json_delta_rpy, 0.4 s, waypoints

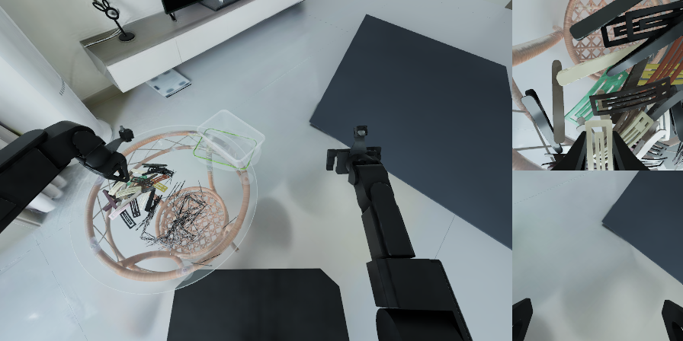R 605 -275 56, 83 -10 -54, -3 -99 14, 99. L 517 397 47, -9 -15 -98, -43 -89 18, 18. Base. Camera 224 25 582, 51 -2 -86, -1 -100 2

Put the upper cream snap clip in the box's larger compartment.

{"right": {"position": {"x": 0.0, "y": 0.0, "z": 0.2}, "rotation": {"roll": 0.0, "pitch": -0.1, "yaw": 0.0}}, "left": {"position": {"x": 1.1, "y": 2.3, "z": 36.8}, "rotation": {"roll": 0.1, "pitch": -0.6, "yaw": 0.4}, "grip": 0.00}}
